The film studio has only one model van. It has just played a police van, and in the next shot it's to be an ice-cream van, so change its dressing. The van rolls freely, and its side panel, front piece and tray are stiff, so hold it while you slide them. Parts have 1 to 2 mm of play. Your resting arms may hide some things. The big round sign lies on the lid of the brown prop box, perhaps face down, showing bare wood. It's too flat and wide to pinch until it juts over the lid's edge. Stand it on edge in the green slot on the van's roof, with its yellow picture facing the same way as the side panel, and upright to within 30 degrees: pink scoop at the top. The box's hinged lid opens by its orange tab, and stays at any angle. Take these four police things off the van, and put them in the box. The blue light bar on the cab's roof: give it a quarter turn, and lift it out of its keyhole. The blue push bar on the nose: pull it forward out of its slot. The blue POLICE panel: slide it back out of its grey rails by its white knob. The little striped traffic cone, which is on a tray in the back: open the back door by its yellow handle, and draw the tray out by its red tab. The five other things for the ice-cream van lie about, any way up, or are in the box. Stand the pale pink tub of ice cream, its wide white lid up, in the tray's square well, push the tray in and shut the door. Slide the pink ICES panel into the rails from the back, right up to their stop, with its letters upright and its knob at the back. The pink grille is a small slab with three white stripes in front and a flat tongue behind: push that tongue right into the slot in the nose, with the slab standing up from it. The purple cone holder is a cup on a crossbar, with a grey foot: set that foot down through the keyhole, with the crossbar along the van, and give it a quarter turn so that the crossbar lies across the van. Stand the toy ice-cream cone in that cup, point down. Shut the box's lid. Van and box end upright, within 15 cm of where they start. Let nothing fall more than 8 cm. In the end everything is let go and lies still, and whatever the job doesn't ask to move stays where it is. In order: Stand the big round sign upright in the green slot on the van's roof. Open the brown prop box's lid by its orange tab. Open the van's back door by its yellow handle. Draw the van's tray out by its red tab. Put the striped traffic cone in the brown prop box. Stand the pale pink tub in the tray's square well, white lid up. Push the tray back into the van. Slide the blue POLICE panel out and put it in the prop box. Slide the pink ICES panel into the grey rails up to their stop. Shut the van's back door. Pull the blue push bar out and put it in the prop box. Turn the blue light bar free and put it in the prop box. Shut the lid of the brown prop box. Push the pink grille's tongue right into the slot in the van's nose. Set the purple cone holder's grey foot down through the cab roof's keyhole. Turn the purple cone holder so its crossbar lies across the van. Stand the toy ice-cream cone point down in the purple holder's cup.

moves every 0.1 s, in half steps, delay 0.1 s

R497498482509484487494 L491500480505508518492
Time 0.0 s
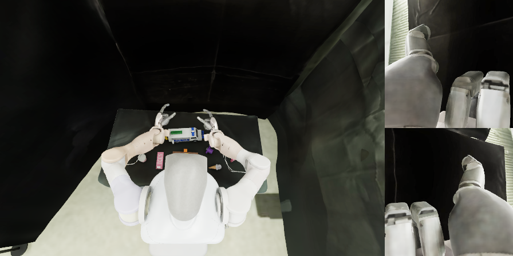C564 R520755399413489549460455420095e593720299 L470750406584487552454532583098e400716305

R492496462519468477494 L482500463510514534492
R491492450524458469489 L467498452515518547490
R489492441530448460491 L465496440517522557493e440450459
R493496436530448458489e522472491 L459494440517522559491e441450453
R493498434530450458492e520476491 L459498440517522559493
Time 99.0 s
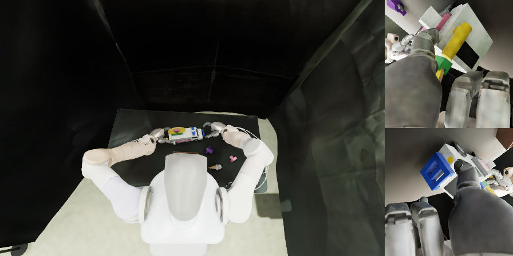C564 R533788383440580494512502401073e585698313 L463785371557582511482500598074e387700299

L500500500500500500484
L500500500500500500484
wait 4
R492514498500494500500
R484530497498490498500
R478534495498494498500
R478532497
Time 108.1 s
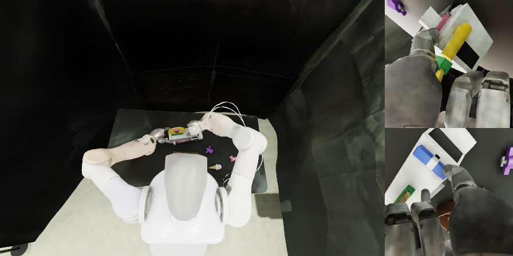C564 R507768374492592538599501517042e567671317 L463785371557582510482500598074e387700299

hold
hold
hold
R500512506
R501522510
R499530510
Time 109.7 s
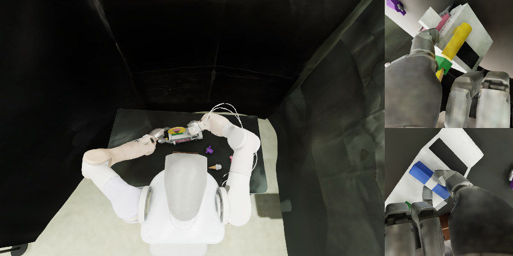C564 R507778378492592539598501518014e564680320 L462785371557582511482500598074e387700299

hold
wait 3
R500500500500510498490
R500500500500520500490
R502500500498528500490
R502500500498532500490
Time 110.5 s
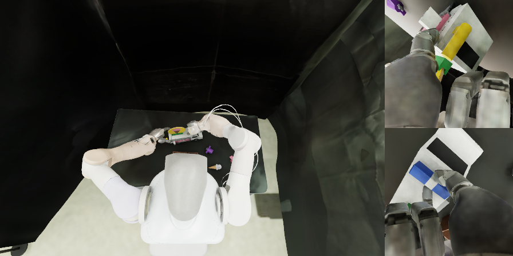C564 R507778378496592539600501507014e564678320 L462785371557582511482500598074e387700299

R502502500500534500490
R502502500500534500490
R502500500500534500490
R502500500500536500490
R502500500500528498490
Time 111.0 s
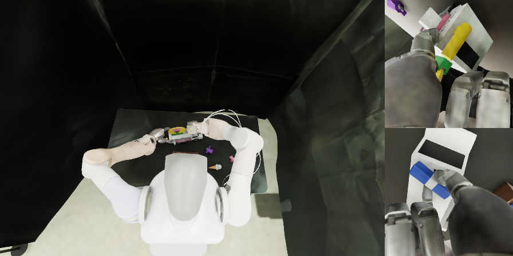C564 R507778378509592538597502474014e566676319 L463785371557582511482500598074e387700299

R500500500500518498490
R500500500500508500490
hold
hold
hold
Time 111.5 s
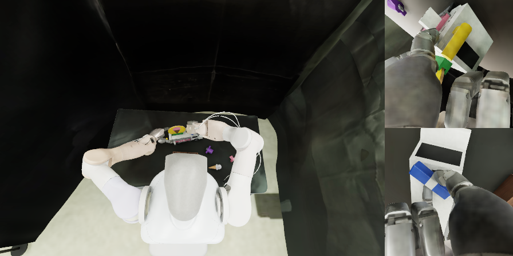C564 R507778379514592537593501464014e566675319 L463785371557582510482500598074e387700299

hold
hold
R500500500500500500526
R500500500500500500526
R500500500500500500517
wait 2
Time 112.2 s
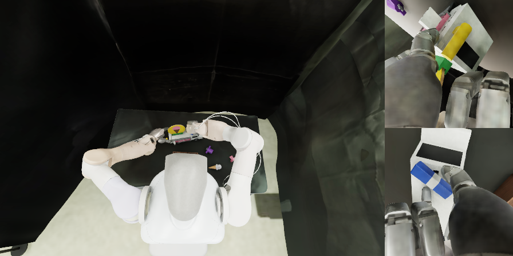C564 R507777379513592537593501464034e566675319 L462785371557582511482500598074e387700299

hold
hold
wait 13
R502480506496500500500
R505458512
R505456524478492509500
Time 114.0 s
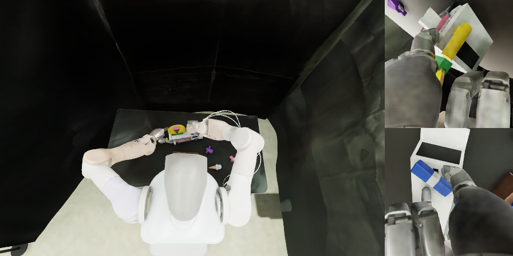C564 R507775379513593535593500464035e566675319 L463785371557582510482500598073e387700299

R504468530459486516500
R503484518476492509500
hold
hold
hold
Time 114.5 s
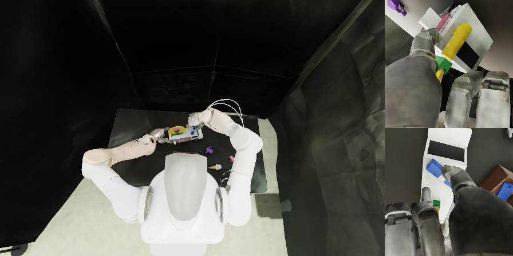C564 R508769384505598519595501469035e566678320 L463785371557582510482500598073e387700299

hold
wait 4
R498516492500502500500
R497532486
R497536484
R495534484500502500500
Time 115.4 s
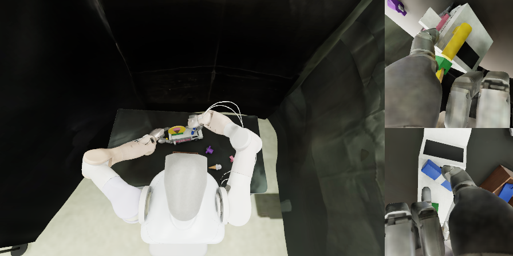C564 R507773382505598519595501469035e566679320 L463785371557582510482500598073e387700299

R497524488
R500512494
R500506498500500500463
R500502498500500500463
R500502500500500500489
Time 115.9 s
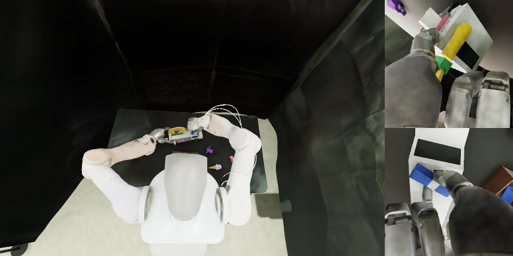C564 R507777380505598519595501468014e566681320 L463785371557582511482500598073e387700299

R500502500500500500489
R500502500500500500489
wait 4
R500500500500514500490
R500500500500526500490
R502500500500536500490
R502500502500542500490
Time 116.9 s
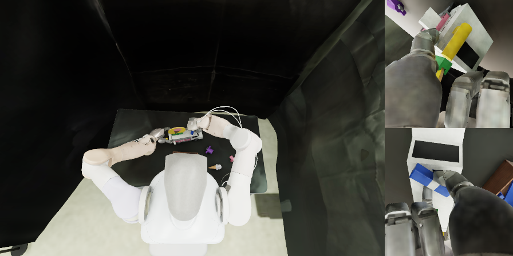C564 R507777380507598518589501455014e566680320 L462785371557582511482500598073e387700299

R502500502500544500490
R502500502500544500490
R502500502500544500490
R502500502500544500490
R502500500500542500490
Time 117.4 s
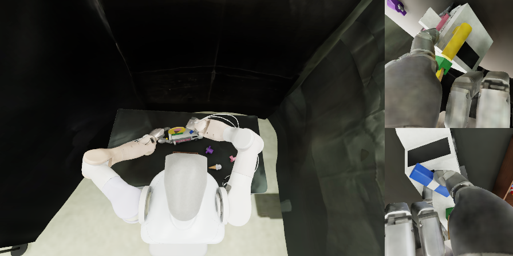C564 R507777380514598513563501422014e568679319 L463785371557582511482500598073e387700299

R500498500498544500490
R500496500498536500490
R500492500500526500490
R500492502502518500490
R500494504502514500490
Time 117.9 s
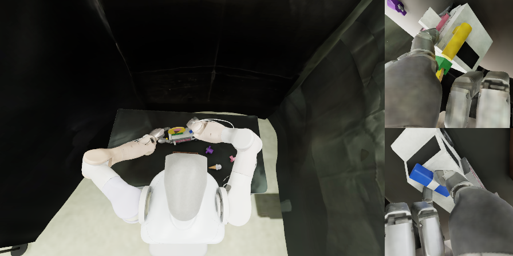C564 R507777380517598507535500406014e567680320 L463785371557582511482500598073e387700299

R500496502500518500490
R500498502500522500490
R500498502500522500490
R500498502500522500490e478488503
R500492502502504500490e482474499
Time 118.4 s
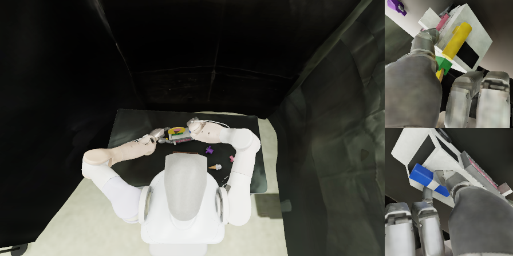C564 R507776380518598503516500401014e566680320 L463785371557582510482500598073e387700299

R500484502502486500490
R502476502500490500490
R502472502
R500484500
Re492486498
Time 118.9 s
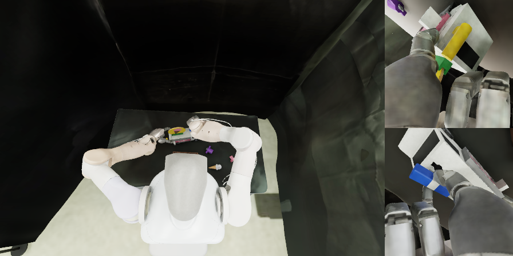C564 R507771381518598505520501402014e565675319 L463785371557582511482500598073e387700299

Re490490499
hold
hold
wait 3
R500488468498480498490
R501478436498458494490
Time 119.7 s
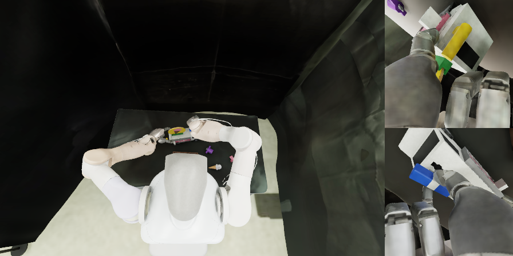C564 R507770379518598505524500403014e564672318 L463785371557582511482500598073e387700299

R502478418498442492490
R501482404495432490490
R503500408499430490490
R503516414502428492490
R500530416498428492490
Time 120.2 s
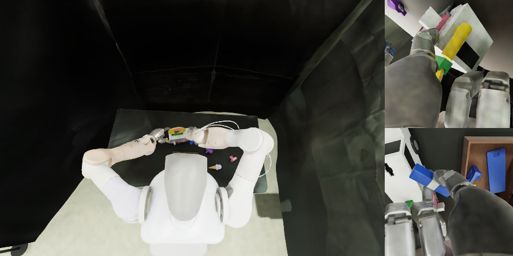C564 R507768354521597515575494435014e570662313 L463785371557582511482500598073e387700299

R496540418498428492490
R483552415490430493490
R473562413481432491490
R481566441486454493490
R488568467492476494490
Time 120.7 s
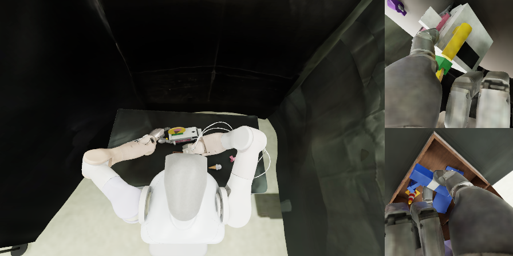C564 R503782332516597519599485495014e563665316 L463785371557582511482500598073e387700299

R493562484496488498490
R498558496
R500544498
R500532498e508534508
R500516500e512522503
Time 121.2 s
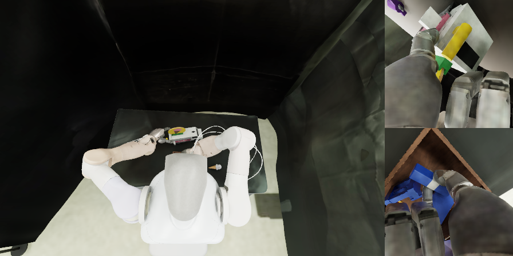C564 R502796329516597517599484503014e557675321 L463785371557582511482500598073e387700299

R500504498
hold
hold
R500500502500500500525
R500500502500500500525
R500500500500500500516
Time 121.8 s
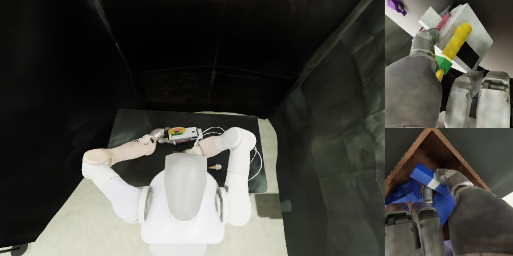C564 R502798329516597517599484503025e558678321 L463785371557582511482500598073e387700299

hold
hold
hold
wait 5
R496480496
R494460492
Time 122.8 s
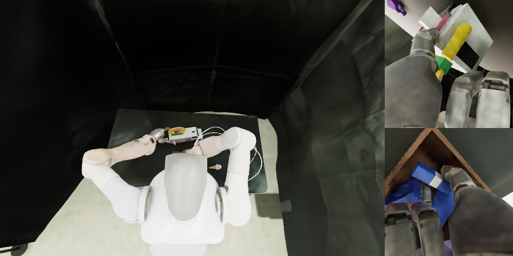C564 R502797328515597517599484503034e559677321 L463785371557582511482500598073e387700299

R496434494492512496500
R500416494484522495500
R510410501472538491500
R517408509459554488500
R504398502465560486500
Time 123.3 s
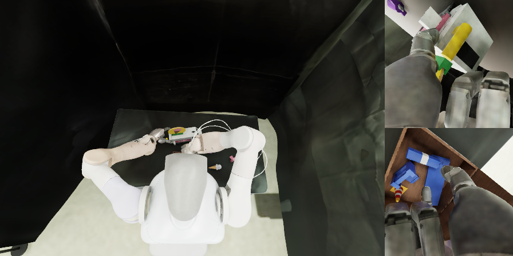C564 R503777327523597494596477483034e564664315 L463785371557582510482500598073e387700299

R490390493475560481500
R471390482493552478500
R456394470507544474500
R450426457499552474506
R445458447489562479506e455474490
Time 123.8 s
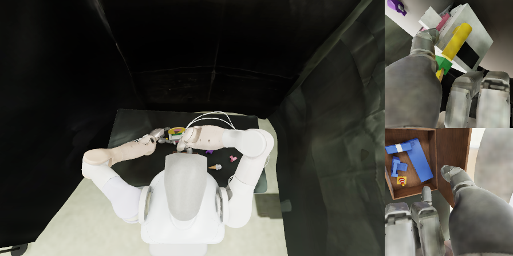C564 R495748322530590467568456441035e564649307 L463785371557582510482500598073e387700299

R460486456487550485500
R472506467487536491500
R485506483494518494500
R498500496
hold
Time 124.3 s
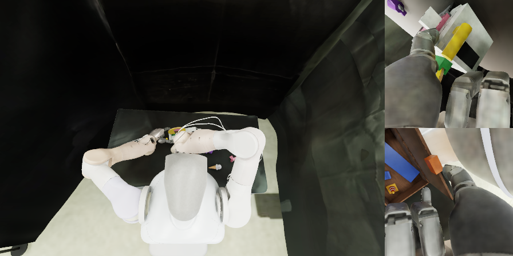C564 R487746314525583450539444427039e556646306 L463785371557582510482500598073e387700299

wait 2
R502512492
R503524486
R505530482500500502500
R507532480
R505524486
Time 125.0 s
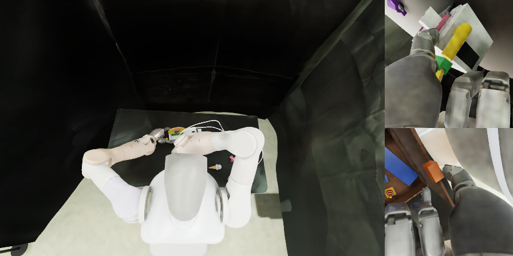C564 R488751311524583450540444427039e556648307 L463785371557582510482500598073e387700299

R504516492
R505508512502508502494
R506502530504514506494
R507504552503526510500
R508508570501538512500
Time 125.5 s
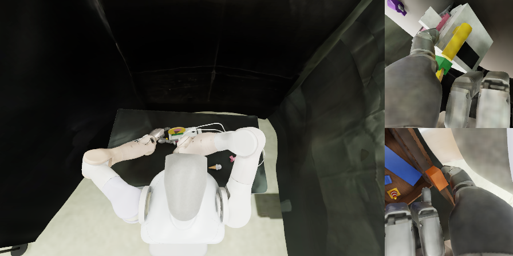C564 R489754314517584449535447423035e558650308 L463785371557582510482500598073e387700299

R508520576497542514500
R510528578495544514500
R510538572493546516500e515532517
R510548568493546516500e511538519
R509556560495544516500
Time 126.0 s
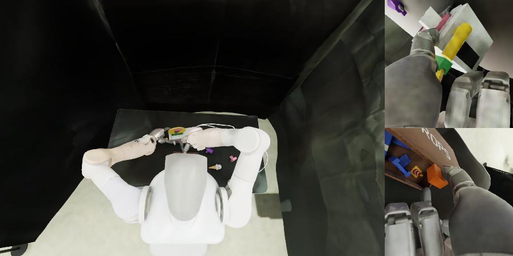C564 R492760333486583446511447416035e564657312 L463785371557582510482500598073e387700299

R509562556495546516500
R508566544495544514500
R508570534497542512500
R507562524499536510500
R505554516498528508500
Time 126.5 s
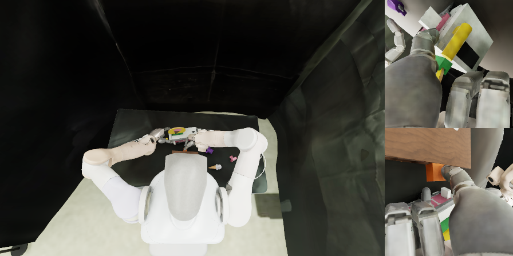C564 R494778348451576458481443420035e569673317 L463785371557582510482500598073e387700299

R503542510500520504500
R502530504500514502500
R502514502500508502500
hold
hold
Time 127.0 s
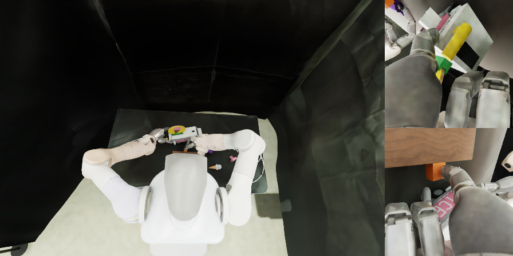C564 R495787350442574465471442424035e571681319 L462785371557582511482500598073e387700299

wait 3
R500504500498500500500
R500506500
R500508500494500500500
R500510500492500500500
R500510500494500500500
